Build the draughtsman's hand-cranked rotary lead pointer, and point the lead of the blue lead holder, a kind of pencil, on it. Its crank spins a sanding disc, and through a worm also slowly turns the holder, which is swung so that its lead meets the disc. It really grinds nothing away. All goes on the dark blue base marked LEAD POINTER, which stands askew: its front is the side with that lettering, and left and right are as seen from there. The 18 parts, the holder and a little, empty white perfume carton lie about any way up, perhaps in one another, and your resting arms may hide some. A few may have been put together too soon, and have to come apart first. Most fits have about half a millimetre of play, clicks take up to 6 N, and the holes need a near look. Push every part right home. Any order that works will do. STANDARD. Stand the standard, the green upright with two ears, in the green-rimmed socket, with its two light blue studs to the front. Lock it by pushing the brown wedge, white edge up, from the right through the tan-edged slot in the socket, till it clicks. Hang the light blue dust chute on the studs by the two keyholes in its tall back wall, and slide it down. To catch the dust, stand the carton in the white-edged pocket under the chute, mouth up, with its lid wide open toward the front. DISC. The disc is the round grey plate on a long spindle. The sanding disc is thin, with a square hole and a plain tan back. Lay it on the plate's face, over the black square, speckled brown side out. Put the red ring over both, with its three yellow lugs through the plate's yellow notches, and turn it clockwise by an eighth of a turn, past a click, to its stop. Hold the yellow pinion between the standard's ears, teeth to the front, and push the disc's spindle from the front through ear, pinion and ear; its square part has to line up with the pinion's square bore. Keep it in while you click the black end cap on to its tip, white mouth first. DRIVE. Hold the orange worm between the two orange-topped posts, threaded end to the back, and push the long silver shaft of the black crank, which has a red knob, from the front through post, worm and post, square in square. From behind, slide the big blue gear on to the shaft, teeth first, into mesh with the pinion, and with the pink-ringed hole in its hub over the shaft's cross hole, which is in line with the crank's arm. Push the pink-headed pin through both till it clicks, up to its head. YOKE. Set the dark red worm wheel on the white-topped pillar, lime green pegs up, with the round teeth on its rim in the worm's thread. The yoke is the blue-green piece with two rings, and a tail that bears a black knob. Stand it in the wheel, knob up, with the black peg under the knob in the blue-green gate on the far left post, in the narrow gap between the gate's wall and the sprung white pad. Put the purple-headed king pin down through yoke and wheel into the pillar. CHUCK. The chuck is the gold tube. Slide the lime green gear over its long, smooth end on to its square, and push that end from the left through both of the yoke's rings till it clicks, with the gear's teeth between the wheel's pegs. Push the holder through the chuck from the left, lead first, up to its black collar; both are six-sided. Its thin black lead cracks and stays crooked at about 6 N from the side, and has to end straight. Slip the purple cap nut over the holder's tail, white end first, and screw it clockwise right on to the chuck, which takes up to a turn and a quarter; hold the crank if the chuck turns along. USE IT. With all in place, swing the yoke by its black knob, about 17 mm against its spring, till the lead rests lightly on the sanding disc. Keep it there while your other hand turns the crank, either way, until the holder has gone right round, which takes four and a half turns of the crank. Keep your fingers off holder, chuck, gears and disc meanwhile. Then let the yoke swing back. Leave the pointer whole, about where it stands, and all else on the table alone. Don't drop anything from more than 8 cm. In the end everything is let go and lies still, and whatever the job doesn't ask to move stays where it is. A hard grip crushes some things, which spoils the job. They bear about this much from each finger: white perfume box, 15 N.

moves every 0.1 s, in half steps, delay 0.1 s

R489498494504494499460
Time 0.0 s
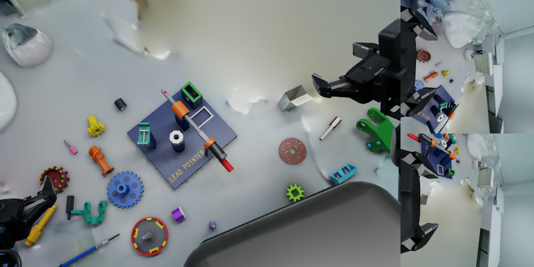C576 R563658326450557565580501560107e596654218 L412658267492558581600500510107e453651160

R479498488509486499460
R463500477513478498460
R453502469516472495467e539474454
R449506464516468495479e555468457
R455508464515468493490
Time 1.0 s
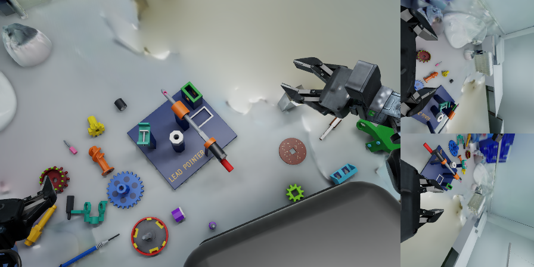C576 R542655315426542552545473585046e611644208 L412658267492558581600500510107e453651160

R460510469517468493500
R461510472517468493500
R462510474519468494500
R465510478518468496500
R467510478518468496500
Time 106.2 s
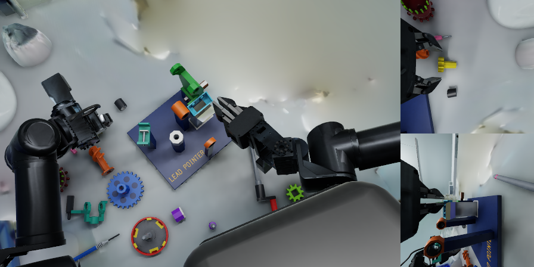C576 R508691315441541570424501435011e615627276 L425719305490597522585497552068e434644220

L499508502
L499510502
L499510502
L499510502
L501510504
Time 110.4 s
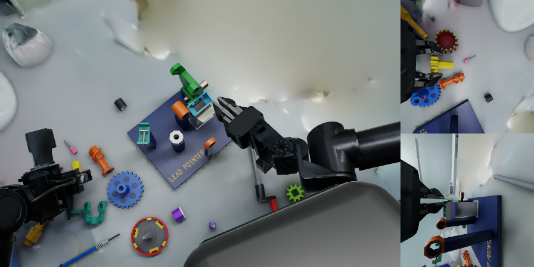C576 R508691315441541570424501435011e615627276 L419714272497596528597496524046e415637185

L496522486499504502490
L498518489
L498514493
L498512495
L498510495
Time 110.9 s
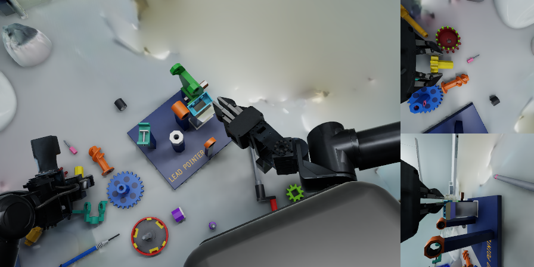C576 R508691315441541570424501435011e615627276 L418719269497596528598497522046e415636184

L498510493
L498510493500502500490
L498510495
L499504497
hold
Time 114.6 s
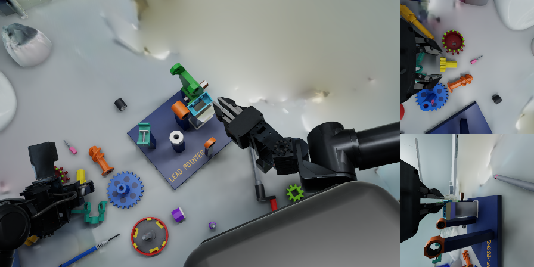C576 R508691315441541570424501435011e615627276 L418716266497596528598497521054e413633179

hold
hold
L511486487506504500479
L524474474513506500479
L540460450519510500486
L554450434523514500500
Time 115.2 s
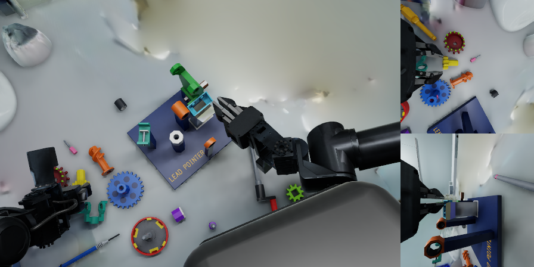C576 R508691315441541570424501435011e615627276 L421712263497594535598496518036e412629173

L556458428521514501500
L554472430519512500500
L549480436517512499500e509442429
L550486435515512499500e522454429
L552488435520510498500
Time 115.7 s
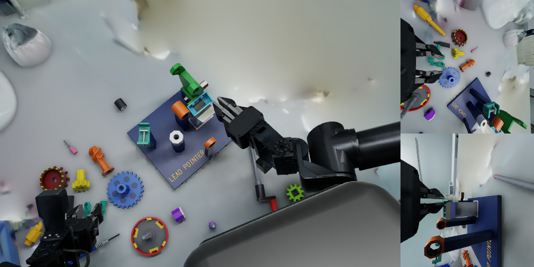C576 R508691315441541570424501435011e615627276 L433701250501584555600495505034e410612152

L549492436516508497500
L550500433514508496500
L549500436519510500500
L547504438515508499500
L547514436516508497500
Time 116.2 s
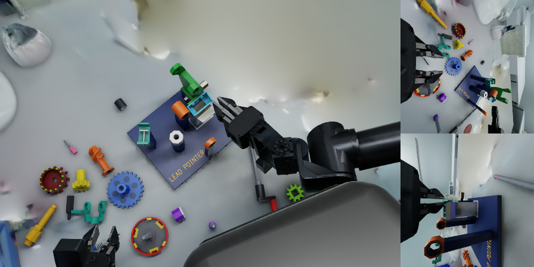C576 R508691315441541570424501435011e615627276 L444698238507571570600497494034e419604137

L547518438520510498500e552498459
L545524437513508498500e551504462
L542528445515506499500
L544532452520508498500
L541536455515506499500
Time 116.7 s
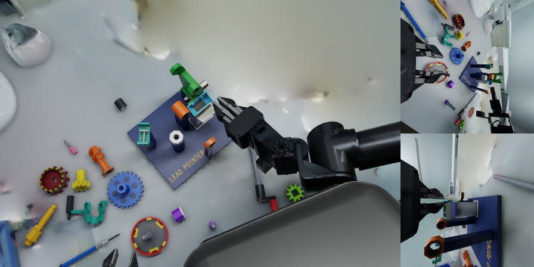C576 R508691315441541570424501435011e615627276 L456701225514557581599499484034e430604129

L524526472509504499500
L515522499
L511520518502502501500
L511518523
L509516518503500499500
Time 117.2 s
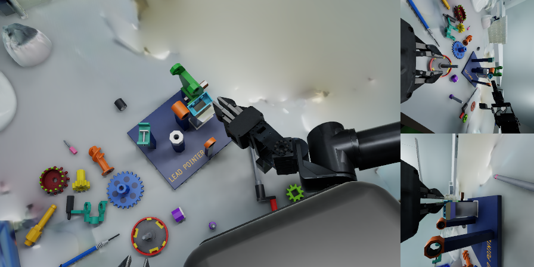C576 R508691315441541570424501435011e615627276 L461707223517552584598499481034e436611128

L508514513
L505510510
L506508508
L506510506502500501500
L506510506
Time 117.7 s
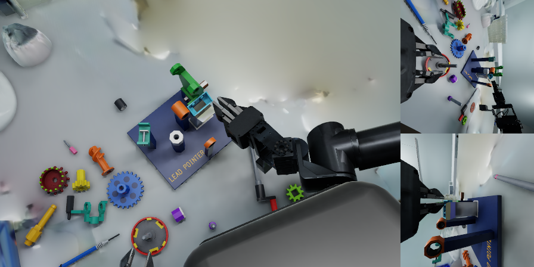C576 R508691315441541570424501435011e615627276 L462709226517551584598500481034e438615129

L506510508
L504506506
L504504501
L503504499
L503504499
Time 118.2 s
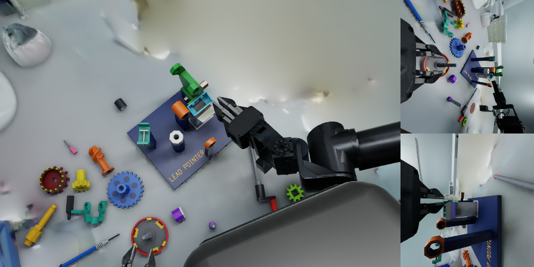C576 R508691315441541570424501435011e615627276 L463710227517550585598500481034e439617130

hold
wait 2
L502500501500494500500
L502500501500486500500
L508498501500478500500
L510498501501472498500
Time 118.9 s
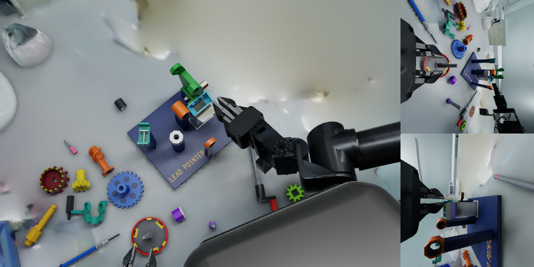C576 R508691315441541570424501435011e615627276 L463711227511551586599500487034e442618129

L512496502501468498500
L512498502501468498500
L515498501501468498500
L513498500501468498500
L512498502501470498500
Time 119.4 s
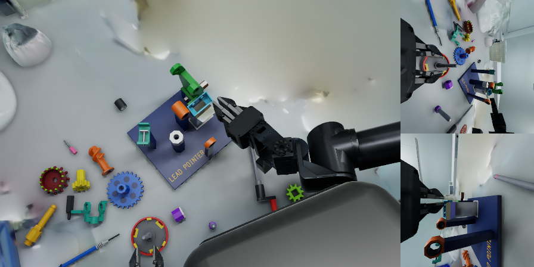C576 R508691315441541570424501435011e615627276 L465711228484550585598500519034e457621126

L510498501501470498500
L506500500500482500500
hold
hold
hold
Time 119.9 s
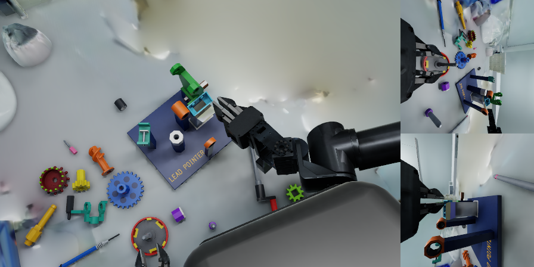C576 R508691315441541570424501435011e615627276 L467711228473550582595500531034e466622126

L497502503
L496504507
L497506509
L498506512
L499506510
L499504510
L497506509
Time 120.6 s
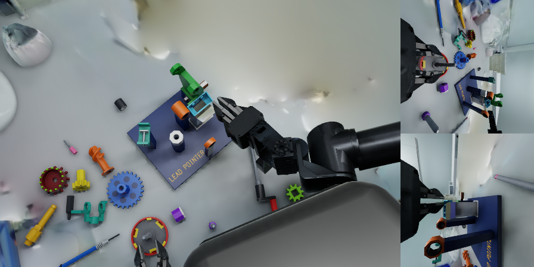C576 R508691315441541570424501435011e615627276 L466712230473550582595500531034e466625127

L497506509
L497506509
L497506509
L497506509
L497506509
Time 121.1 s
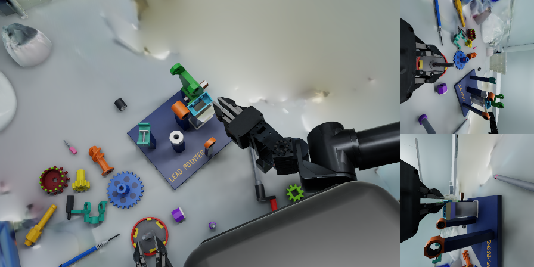C576 R508691315441541570424501435011e615627276 L465714233473550582595500531034e466626129

L499506510
L499504510e487508506
L499504510e487508506
L497506509
L497506508
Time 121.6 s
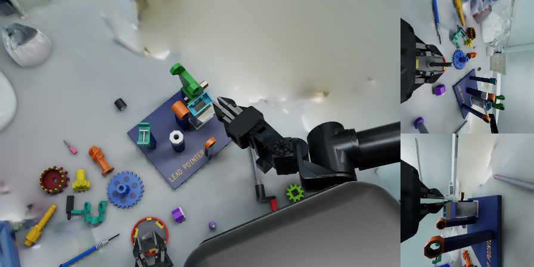C576 R508691315441541570424501435011e615627276 L464715235473550582595500532034e465628130

L497506508
L499506510
L499506510
L500502506
hold
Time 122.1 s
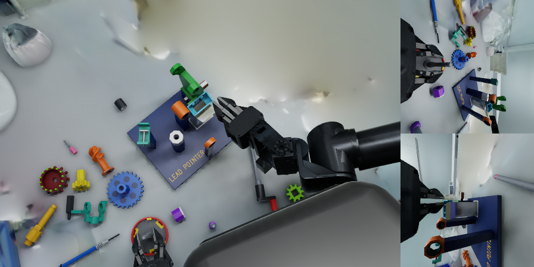C576 R508691315441541570424501435011e615627276 L463716237473550582595500531034e464630131

hold
hold
L502500501499500497466
L502500501499500497466
L500498500500500500478
L501500498500500500490
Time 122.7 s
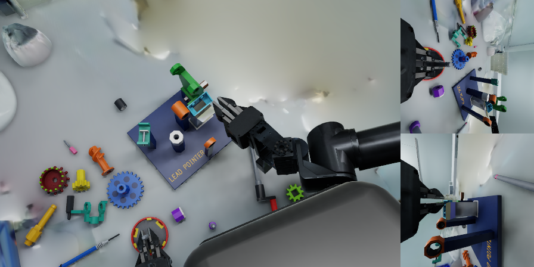C576 R508691315441541570424501435011e616627276 L464716237473551582595499531011e464630132

L498500499500500500490
L498500499500500500490
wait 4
R499488491497494497540
R497476484494488492540
R494456475490480486540
R492442468487474483540
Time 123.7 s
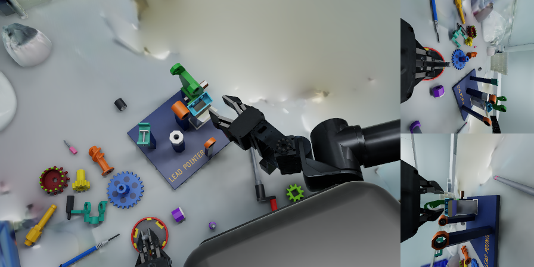C576 R508688311439547564428502431047e617624278 L464716237473551582595499531011e464630132

R489430469489472482540
R490428473491472482540
R488426473491472484525
R488428473491474484512
R486426474491472482500
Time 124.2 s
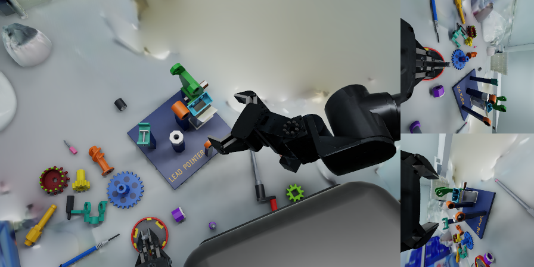C576 R507675301436566540448502415106e621610284 L463716237473550582595499531011e464630132

R486426474491472482500
R483424475491472484500
R484428473491472484500
R484428473491472484500
R483430475491470484500
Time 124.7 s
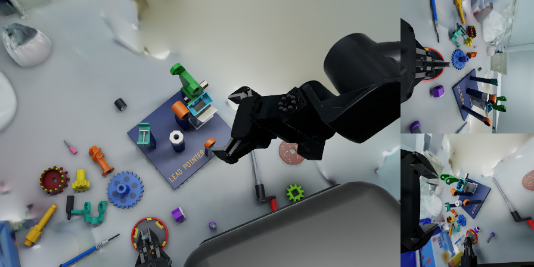C576 R505660291443581515471497404107e614600293 L463716237473550582595499531011e464630132

R483432475491470484500e440466541
R484432473491472482500e432464538
R484434471491474482500
R484434471491472484500
R486460480494480487500
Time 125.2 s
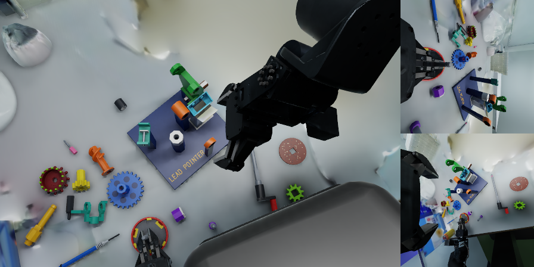C576 R503643280459590489497486401107e599590302 L463716237473550582595499531011e464630132

R485484489498488493500
R491498489498492495500
R493498489497494497500
R495500490498494495500
R496500488498494495500
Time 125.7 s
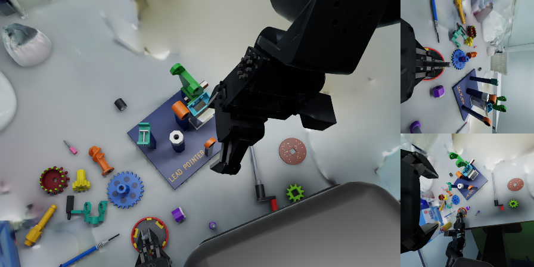C576 R501641278464592484503484401107e591585305 L463716237473550582595499531011e464630132

R493500489498494495500e482478504
R496500492e489478502
hold
hold
hold
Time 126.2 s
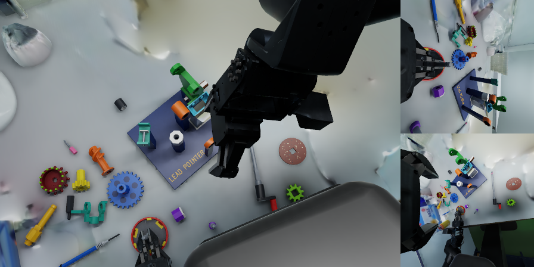C576 R500641276467592482505483402107e588582306 L463716237473550582595499531011e464630131

hold
L500472500
L500444500
L500432500
L501434498
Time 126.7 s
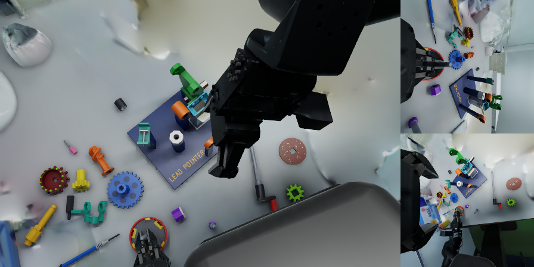C576 R500641276467592482505483402107e588582306 L463709237473551582595499531011e463626129

L501436498
L500436500
L500462500
L500488500e508492494
Le511498498
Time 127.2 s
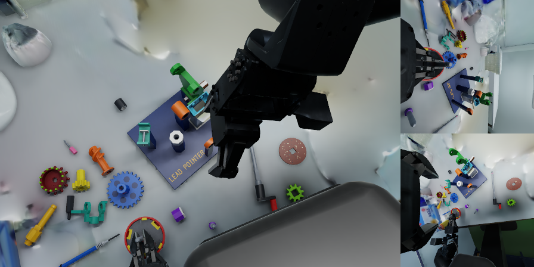C576 R500641276467592482506483402107e588582306 L463697237474550582595499531011e460619124

hold
hold
hold
L499498504501500503490e502502501
L489494509503504510490e499504502
L478492516504508518490e492508504
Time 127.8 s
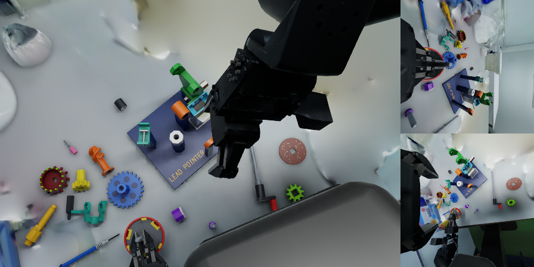C576 R500641276467592482506483402107e588582306 L463696237473550583595501531011e461619124

L465488522505512529490e487512508
L454484529508516539490e482516511
L446482534508518545490e478518514
L445478538509520549490e476520515
L443472542510522556490e473520518
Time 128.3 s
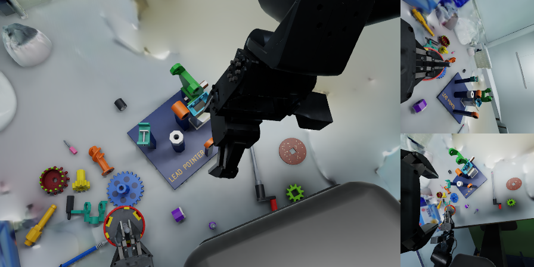C576 R500641276467592482506483402107e588582306 L453692244471535589594530518011e457622127

L441470543509524560490e472520520
L440470545508524564490e470520521
L441470543507524566490e469520523
L443470544507524566490e468520525
L443472542505522565490e468518525
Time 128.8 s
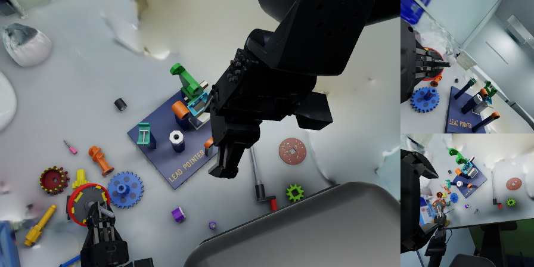C576 R500641276467592482506483402107e588582306 L440685255479514597564576503011e450627132

L447474539503520565490e468516525
L448476535502518562490e471514524
L449480533501516559490e471512522
L450484529501512553490e473510523
L454486524501510547490e476508519
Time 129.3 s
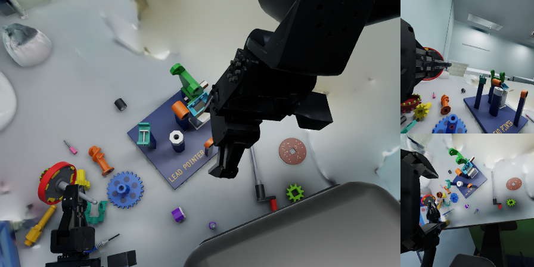C576 R500641276467592482506483402107e588582306 L428679263492504600513599497011e443630137

L459488520500508542490e480506516
L464488517499508534490e485506514
L473492512499504523490e488504511
L480494508499502515490e492502506
L490498503500500506490e497502503
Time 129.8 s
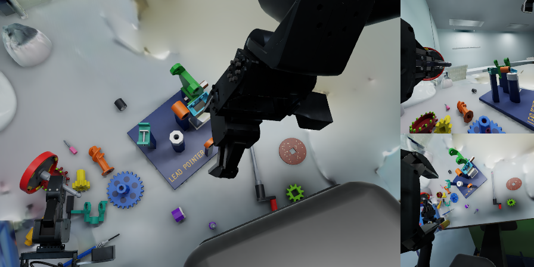C576 R500641276467592482506483402107e588582306 L421677267498503600483598497011e439632140

L495500502
L497500501
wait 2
L506496506504502501490e496502505
L525486525510510508490e492512516
L555470550518520515490e486524533
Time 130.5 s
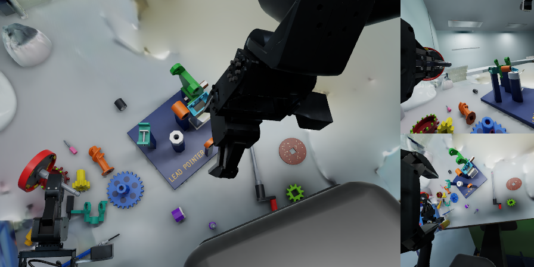C576 R500641276467592482506483402107e588582306 L421676269500501600480598499011e439633142

L584452569529528520490e480532552
L611436578538536526490e473536567
L635428576545544530490e468538580
L651422564550550534490e465534591
L663424543552556539490e461526597
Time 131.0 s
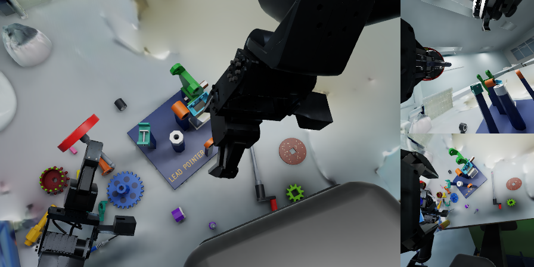C576 R500641276467592482506483402107e588582306 L448662285533474591463585538011e433640157

L663434518553560543490e458516598
L653452491552562545490e458506598
L635474470548562544490e460496594
L612496458543558542490e462490586
L584512452536552538490e467484573
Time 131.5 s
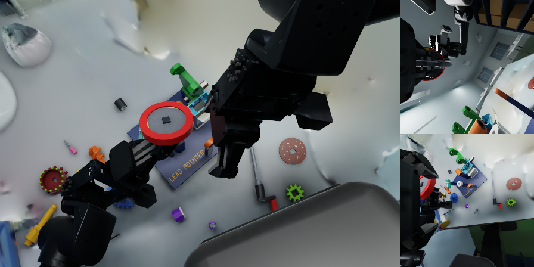C576 R500641276467592482506483402107e588582306 L487651283584466542474541587011e424643179

L555520455527544532490e474484559
L533520465521534526490e479484544
L515514480512520515490e487490527
L504506493504506506490e494494511
hold
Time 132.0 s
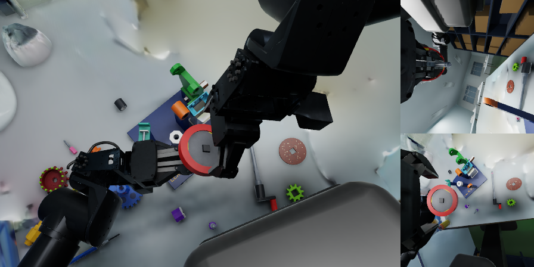C576 R500641276467592482506483402107e588582306 L499655274598482508495520598011e418640191

hold
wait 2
R498504499
R496508499
R497510497
R497512497
